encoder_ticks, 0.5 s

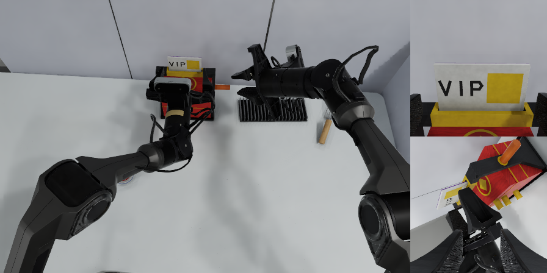R joints 10 112 -96 50 47 30, 493 -95 235, 44 67 -60, -51 -37 -78, 33. L joints -38 135 -89 -49 -53 37, 564 44 180, 100 -1 -2, -1 -100 0, 99. Camera 11 -37 827, 50 2 -87, 5 -100 0
2163,3327,959,2612,2587,2385,33,1618,3581,1032,1485,1448,2468,99

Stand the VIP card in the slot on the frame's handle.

2163,3327,959,2612,2587,2385,34,1578,3520,1151,1484,1378,2422,100
